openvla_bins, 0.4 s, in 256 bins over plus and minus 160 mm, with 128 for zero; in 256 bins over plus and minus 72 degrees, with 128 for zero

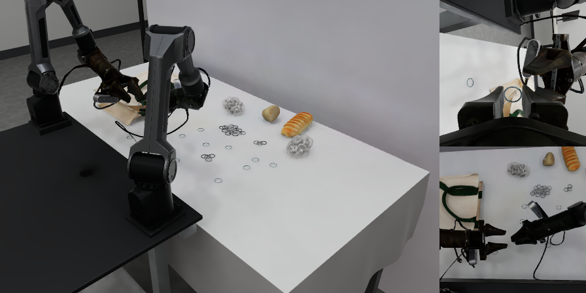R -236 -130 1293, -78 6 63, -21 -96 -16, 21. L -271 -156 1316, 70 63 -34, -59 25 -77, 45. Camera 727, 0 -85 -52

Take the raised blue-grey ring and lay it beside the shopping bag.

128 128 128 128 128 128 41 139 138 122 128 128 128 103
